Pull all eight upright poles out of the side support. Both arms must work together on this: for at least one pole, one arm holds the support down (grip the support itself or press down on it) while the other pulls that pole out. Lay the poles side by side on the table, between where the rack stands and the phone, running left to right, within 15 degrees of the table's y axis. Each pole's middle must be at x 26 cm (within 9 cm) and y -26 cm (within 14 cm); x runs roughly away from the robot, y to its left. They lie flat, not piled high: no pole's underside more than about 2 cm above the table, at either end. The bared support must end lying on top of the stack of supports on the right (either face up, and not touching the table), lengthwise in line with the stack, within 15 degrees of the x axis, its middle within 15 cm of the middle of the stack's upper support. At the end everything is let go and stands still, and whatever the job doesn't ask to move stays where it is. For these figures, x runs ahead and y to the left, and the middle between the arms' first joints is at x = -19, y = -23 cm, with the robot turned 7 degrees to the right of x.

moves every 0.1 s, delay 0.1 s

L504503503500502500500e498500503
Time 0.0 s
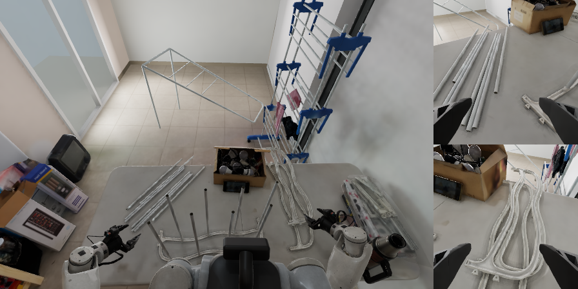C547 R624755364473559576594498535083e596745258 L398759343544558568585498447083e415702237

L517510510499508502500e492500512
L533518518499516504500e485500523
L546524522499522505500e480498534
L552529519498527507500e478494542
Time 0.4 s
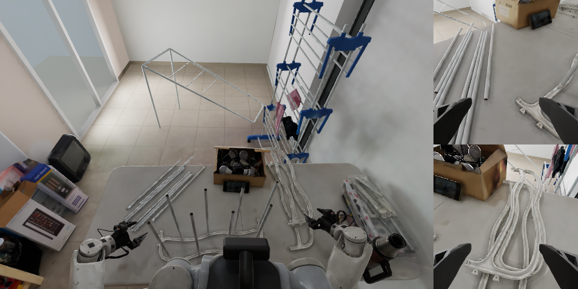C547 R624755364473559576594498535083e596745258 L411766349554562557571501430083e410701246

L552532512497530509500e478490548
L547532504496532511500e481486551
L536531494496532512500e485481551
L522527488496530512500e489477547
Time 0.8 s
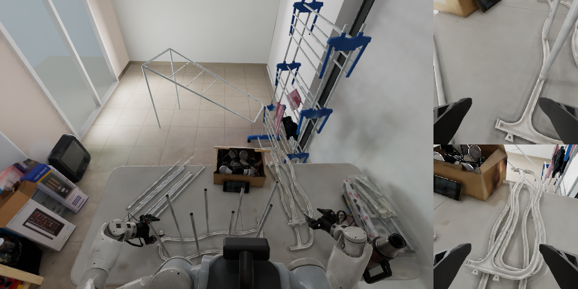C547 R624755364473559576594498535083e596745258 L431779352563574524531505405083e401696265

L509523483496526512500e494477541
L498517483496522511500e497478533
L494512485496516509500e499482525
L493506492498509506500e500488514
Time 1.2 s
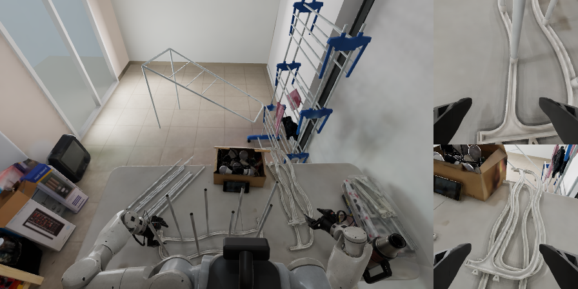C547 R624755364473559576594498535083e596745258 L432787345554584499497501400083e398688279

L497503496499504502500e500495505
L499502498
L499499502
hold
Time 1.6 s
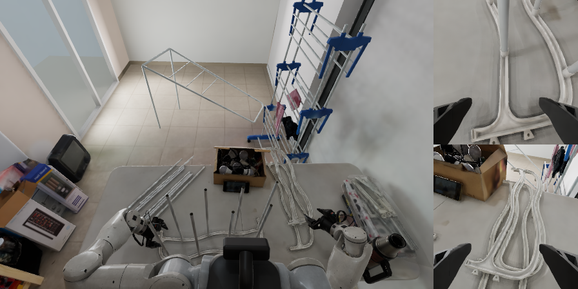C547 R624755364473559576594498535083e596745258 L432787344553585496494500400083e398685282

hold
hold
L502504500500500500460e501489510
L504508500500500500460e503478524
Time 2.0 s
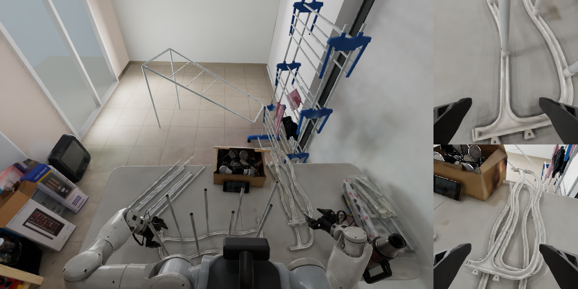C547 R624755364473559576594498535083e596745258 L432788345553585497494500400068e399684284

L504509499500500500468
L502509497499500501486
L503508498499500500495
L504506500
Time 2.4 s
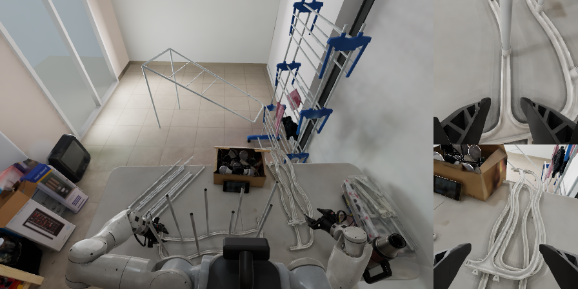C547 R624755364473559576594498535083e596745258 L434791345553585497494500400036e399678291

L502506499
L502505500500500500493
L502505500500500500493
L503504499
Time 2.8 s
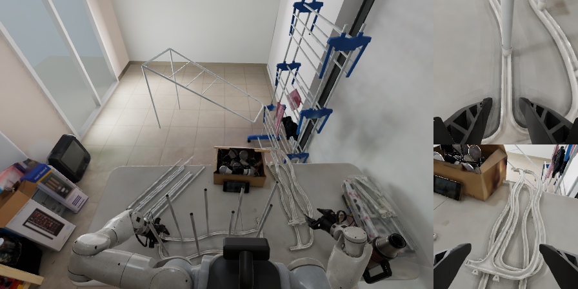C547 R624755364473559576594498535083e596745258 L434793345553585497494500400030e400677295

L502504499
L503504500
L502504500
L502504500
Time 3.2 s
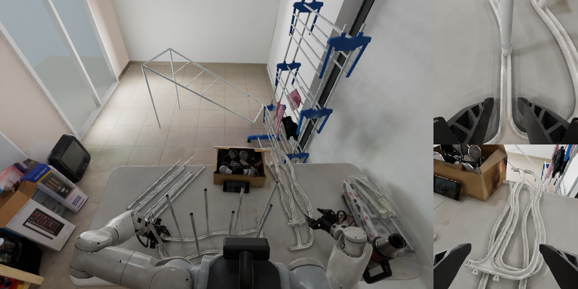C547 R624755364473559576594498535083e596745258 L435795345553585497494500400030e401677297

L502504500
L503504500
L503504500
L503504500
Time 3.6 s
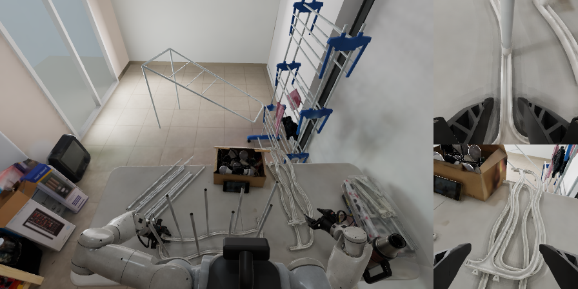C547 R624755364473559576594498535083e596745258 L436796345553585497494500400030e401677299

L502503500
L502502499
L501501500500500500470
L501501500500500500470
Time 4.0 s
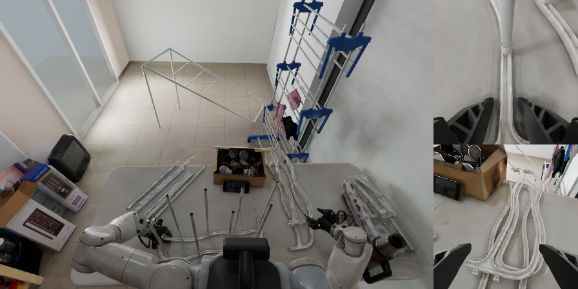C547 R624755364473559576594498535083e596745258 L437797344553585497494500400016e402677300

L501501500500500500484
L501501500500500500486
L500501500500500500486
L500501500500500500486
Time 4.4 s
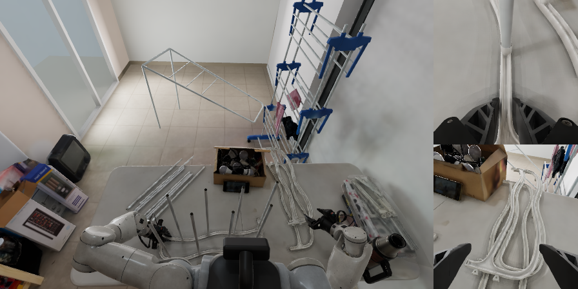C547 R624755364473559576594498535083e596745258 L437797345553585497494500400015e402677300

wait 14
L500500500
hold
hold
hold
hold
R494500506502497500500e500500501
R478501519507491500500e500501505
R461500533512486500500e500502508
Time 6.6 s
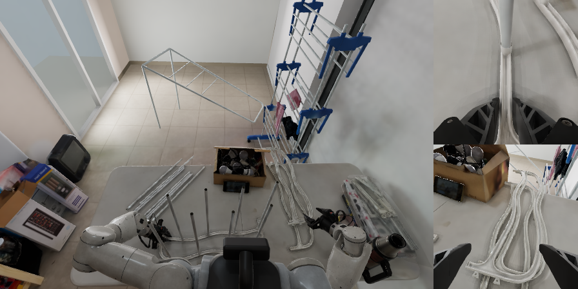C547 R620754368469555578592495540083e596745259 L437797345553585497494500400015e402677300

R451497538515484502500e500503510
R453495534515486503500e500502510
R468496522510491503500e500502507
R486499508503496502500e500501503
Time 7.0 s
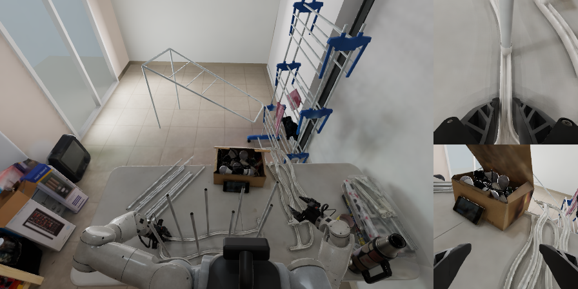C547 R602753380452538579583489555083e596746262 L437797345553585497494500400015e402677300

R498500502
hold
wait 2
R494501499501498500500e500500498
R479507494502493502500e500498492
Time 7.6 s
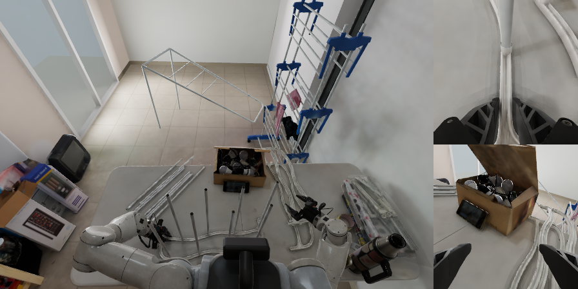C547 R600752381451537579582489556083e596746262 L437797345553585497494500400015e402677300

R461515486504487506500e502496485
R449521478505483509500e503494480
R445523469505482511500e504492477
R447521463505483513500e504490476
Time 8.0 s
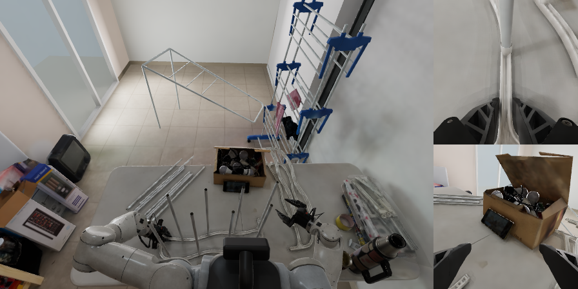C547 R581757372430522568568492573083e597744256 L437797345553585497494500400015e402677300

R453518461505486515500e504489477
R463515464504491514500e504490479
R475512470502494511500e503491483
R486508481501497507500e502494490
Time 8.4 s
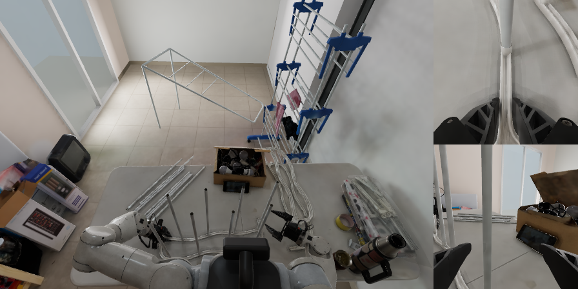C547 R566762358418502557557499582083e599740248 L437797345553585497494500400015e402677300

R495505492e500497495
R499502497
hold
hold
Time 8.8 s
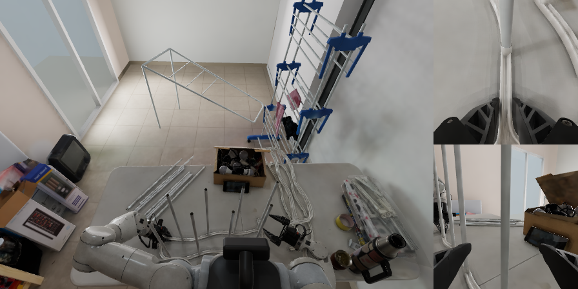C547 R564763355417500556556500583083e599739247 L437797345553585497494500400015e402677300

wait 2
R497500504500500500460
R494500507500500500460
R492499508500500500460
R491500507500500500477
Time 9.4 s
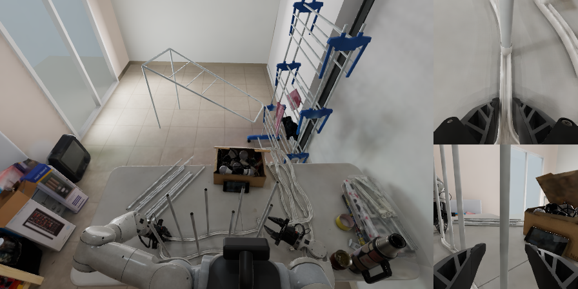C547 R563763357417500556556500583037e599740247 L437797345553585497494500400015e402677300

R491499506501500500489
R493499506
R494499505
R496500504
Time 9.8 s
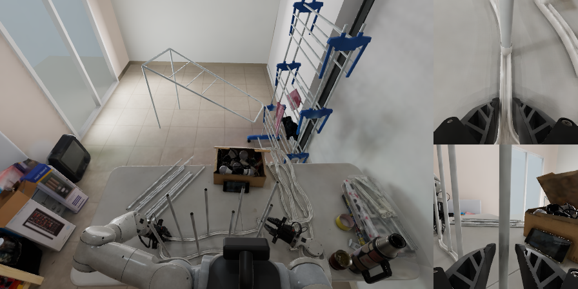C547 R560763359417500556556500583026e598741249 L437797345553585497494500400015e402677300

R497500502
R498500502499500500474
R499500501499500500474
R499499501500500500488
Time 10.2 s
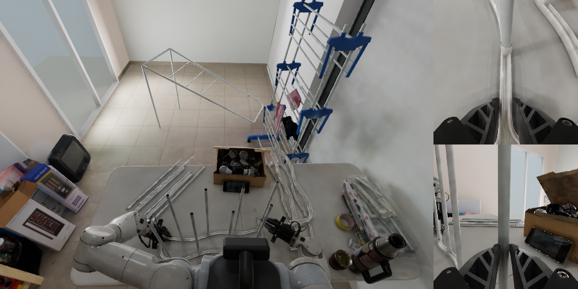C547 R559763360417500556556500583012e598741249 L437797345553585497494500400015e402677300

R499499500501500500489
R499497500500500500489
R499496500
R500493500
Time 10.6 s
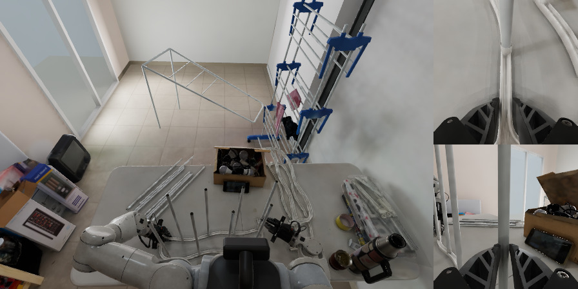C547 R559762360418500557557500582012e598741249 L437797345553585497494500400015e402677300

R500490500
R500487500
R501486499
R501492499
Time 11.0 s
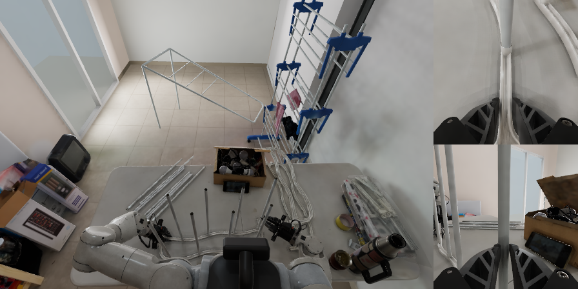C547 R559758360417500556556500583012e598740248 L437797345553585497494500400015e402677300

hold
hold
hold
R500499506500499494490
R499498512499498487490
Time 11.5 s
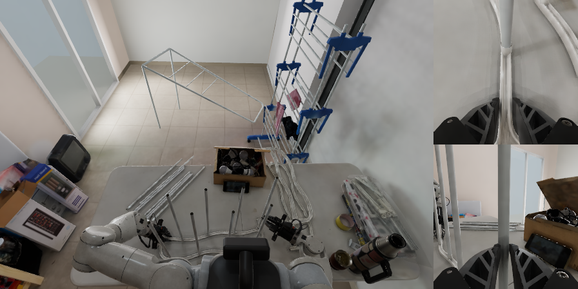C547 R559758360417504556556499583012e600740249 L437797345553585497494500400015e402677300

R498496515499497485490
R497497514500497486490
R497499514500497487490
R497500514499497487490
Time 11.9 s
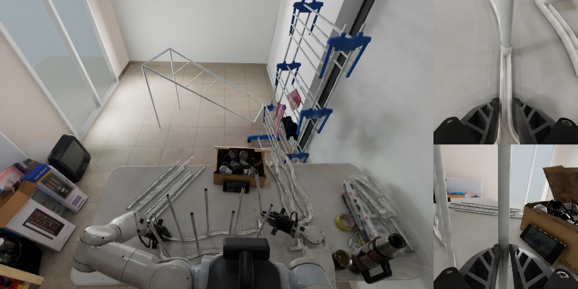C547 R558758366418522553552489585012e606738254 L437797345553585497494500400015e402677300

R498502514499497487490
R497503514500497487490
R497503514500498488490
R497503513500498489490
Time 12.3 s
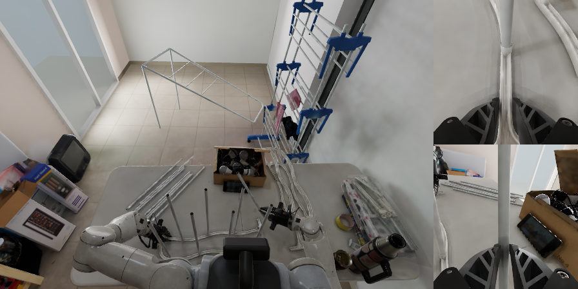C547 R558760372422538550546480587012e611737261 L437797345553585497494500400015e402677300

R498505513499497488490
R498505513499497488490
R498505513500497489490
R498507513499498489490
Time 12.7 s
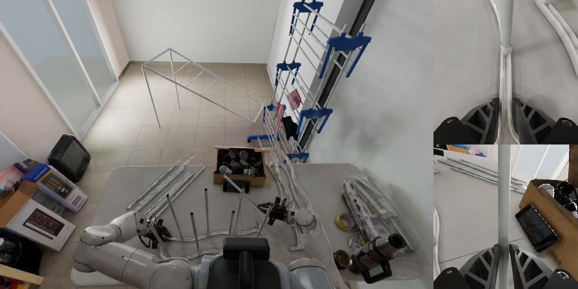C547 R557763377429552547539474588012e615736269 L437797345553585497494500400015e402677300

R498507513499498489490
R498506512499497490490
R498507512499498490490
R499508512499498490490
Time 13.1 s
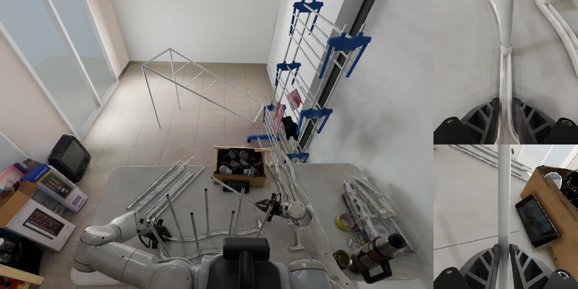C547 R557766382437563545532469589012e616734278 L437797345553585497494500400015e402677300

R498508512499498490490
R499508512499498490490
R498507511499497490490
R499508512499498490490
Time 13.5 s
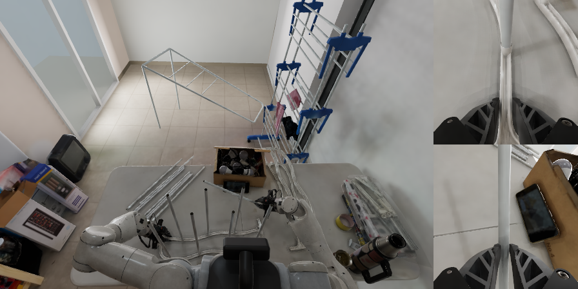C547 R556770386446573542525466591012e616733286 L437797345553585497494500400015e402677300

R499508512499498491490
R497509511499498491490
R498509512499498491490
R497508511499498491490
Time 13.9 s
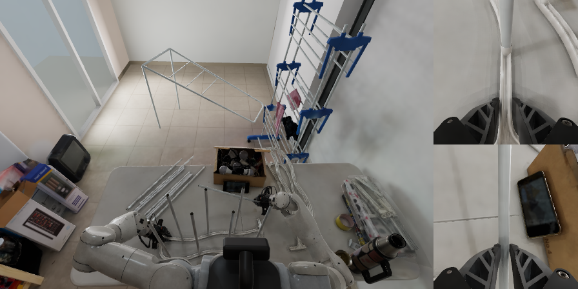C547 R556774391456580540518464592012e615732294 L437797345553585497494500400015e402677300

R498508512499498491490
R497508511499498491490
R498509511499498491490
R498509511499498491490
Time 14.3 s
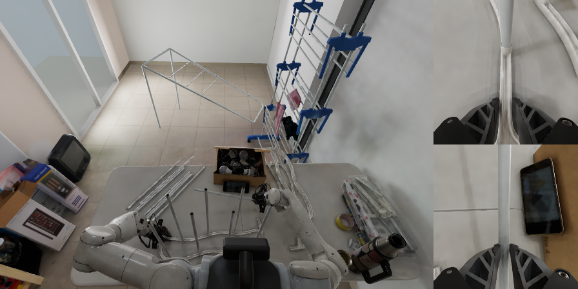C547 R556778395466586538510463592012e612731301 L437797345553585497494500400015e402677300

R499509511499498491490
R498509511499498492490
R498510511499498492490
R498510510499498491490
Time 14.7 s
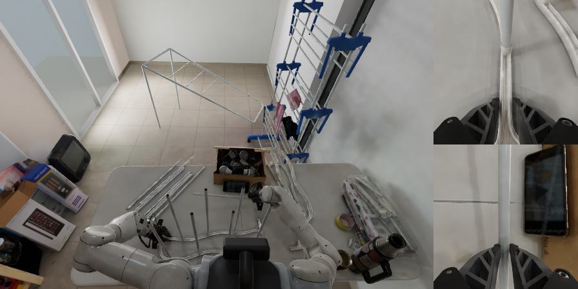C547 R556782399476590537503463593012e609730308 L437797345553585497494500400015e402677300

R498510510498498491490
R498510510498498492490
R499510510499499492490
R499510509499499492490
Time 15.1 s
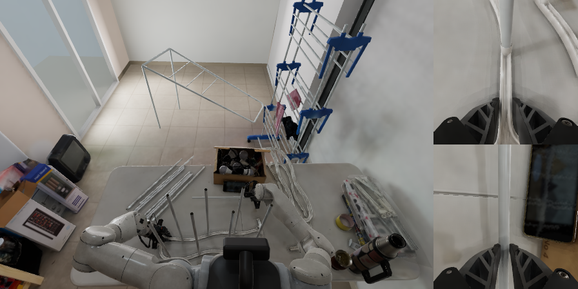C547 R555787403487593535497464593012e604729314 L437797345553585497494500400015e402677300

R498511509499498492490
R499511509499498492490
R499508506499499495490
R499508503
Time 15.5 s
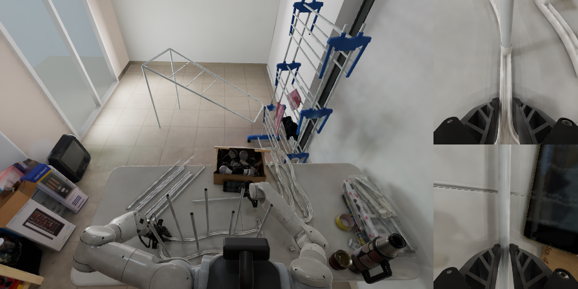C547 R555791406496594534491466594012e600729318 L437797345553585497494500400015e402677300

R500511502e499498503
R500512500e500498502
R502508500
R501504501500500499514
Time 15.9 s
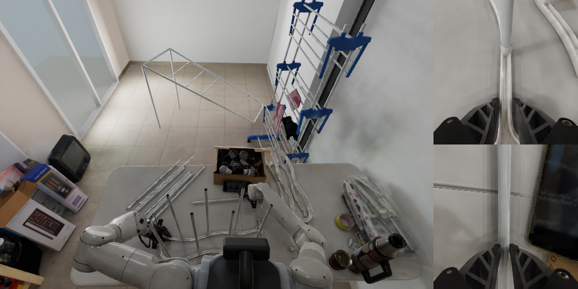C547 R555795407496594534491466594012e599728319 L437797345553585497494500400015e402677300

R500502500500499499508
R499501501500499500505
hold
R500494499
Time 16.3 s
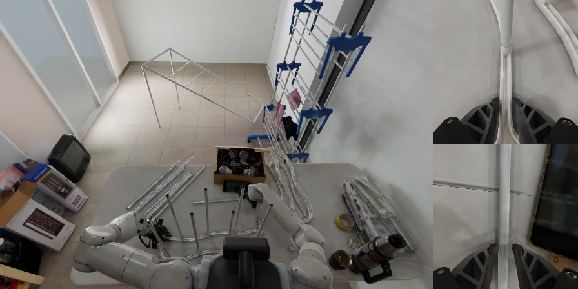C547 R555796407496594534491466594020e599728319 L437797345553585497494500400015e402677300

R500488497
R500486495500501508520
R499486493500501516520
R501489491500501518511
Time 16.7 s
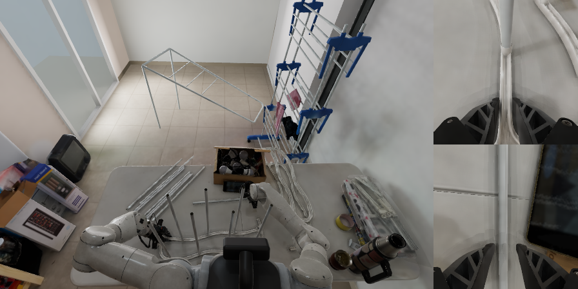C547 R554790404485593533495466594038e603728316 L437797345553585497494500400015e402677300

R500489491500501519500
R500489492500501519500
R502489492499501518500
R501490491499501519500
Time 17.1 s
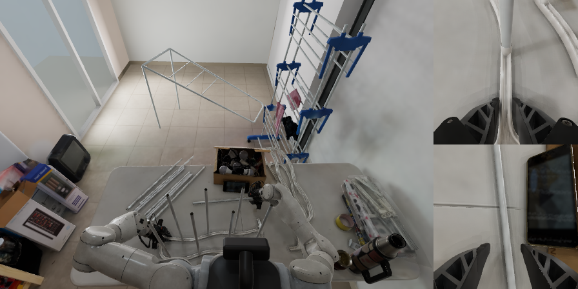C547 R553785401460586532505468594039e609730308 L437797345553585497494500400015e402677300

R502489492500502519500
R502490491499502518500
R501490491499501518500
R502491492499501518500
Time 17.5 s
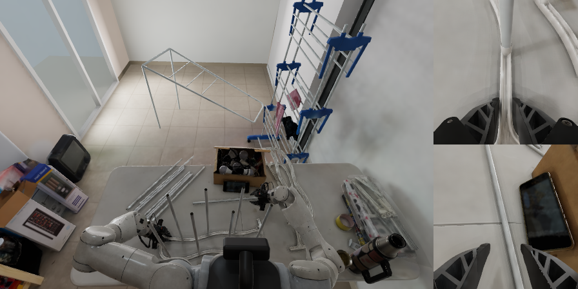C547 R553780397437571531515472595039e611732301 L437797345553585497494500400015e402677300

R503491491499502518500
R502491491499502519500
R502492491499501519500
R502497495499501510500
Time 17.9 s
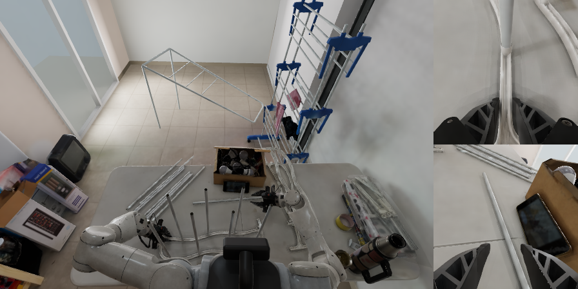C547 R553775394420551531524479595039e612734296 L437797345553585497494500400015e402677300

R502501498
hold
hold
hold
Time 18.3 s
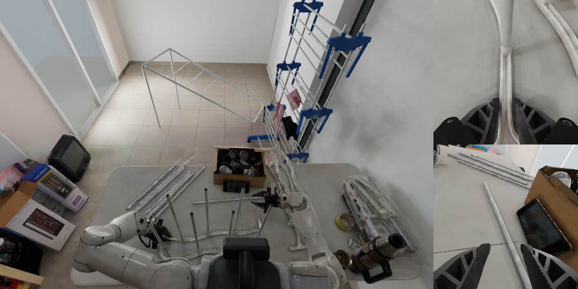C547 R553775393419550532525480595039e612735294 L437797345553585497494500400015e402677300

hold
R500502497e501500497
R500505488500499503500e503501490
R501507475500499506500e507501479
R503511463500499507500e510499469
R502510453500498509500e513496462
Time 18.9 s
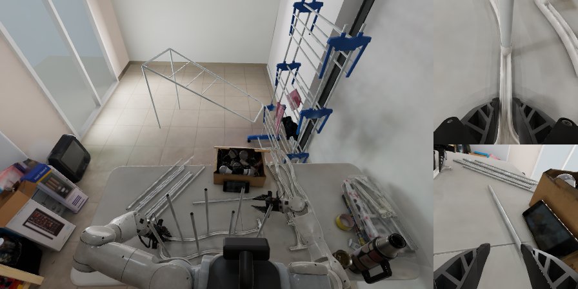C547 R554777384416544531525481595039e614734286 L437797345553585497494500400015e402677300

R502508446499498511500e514492458
R502503442499499512500e516487456
R501498440499499512500e516481455
R500492440499500513500e516477458
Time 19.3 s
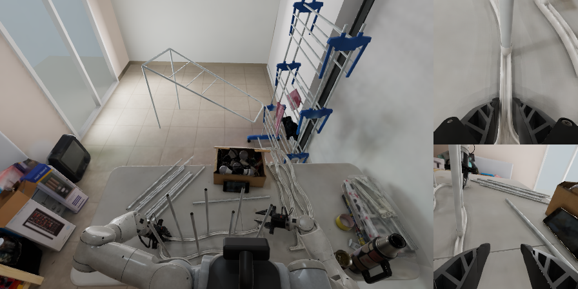C547 R555777362408528529526486596039e621729270 L437797345553585497494500400015e402677300

R499487444498501514500e515473463
R498484448498501513500e514471469
R498481456498501512500e513471475
R498481463497502511500e511474481
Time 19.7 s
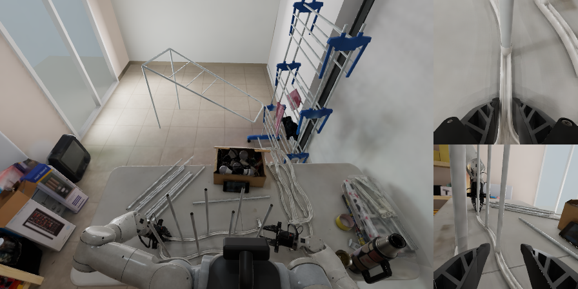C547 R555769341405509531530494595039e627719258 L437797345553585497494500400015e402677300

R499483472497502509500e509477487
R499488479498502507500e506483492
R499493488499501504500e504490496
R499497495e501497499
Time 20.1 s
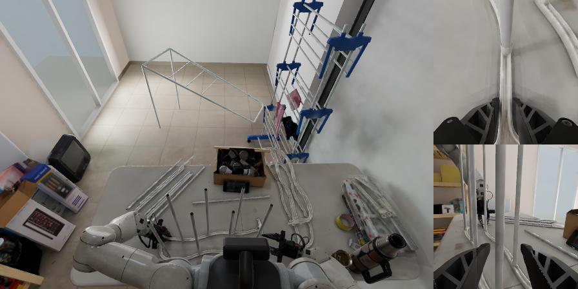C547 R555763333406501533533500594039e630712253 L437797345553585497494500400015e402677300

hold
hold
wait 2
R495500501500500500492
R490500503500500500492
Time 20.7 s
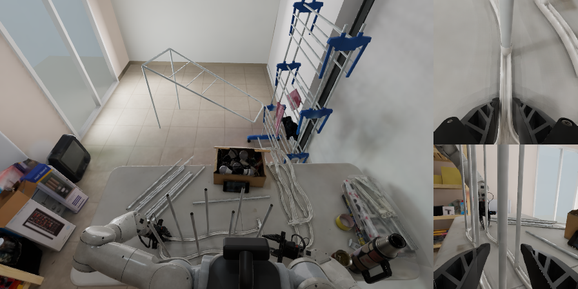C547 R555763332406501533533500594036e630711253 L437797345553585497494500400015e402677300

R491499503500500501495
R492499503501500501493
R492500504501500500494
R492499505
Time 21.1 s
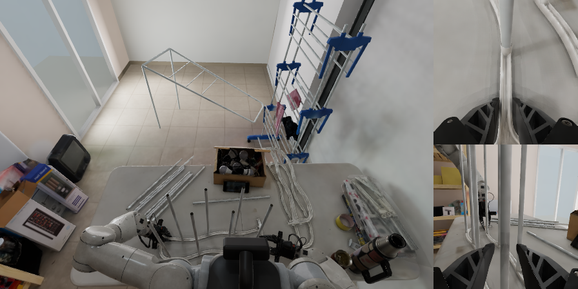C547 R551763333406500533533500594027e629713253 L437797345553585497494500400015e402677300

R492499504
R493499503
R495499503
R497499502
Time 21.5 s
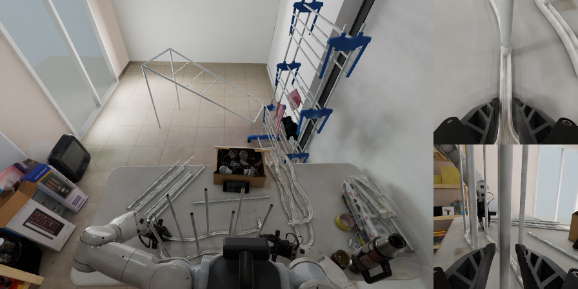C547 R548763334405500533533500595027e628715253 L437797345553585497494500400015e402677300

R499500501500501500473
R499500501500500500473
R499500500500500500488
R500500500500500500489
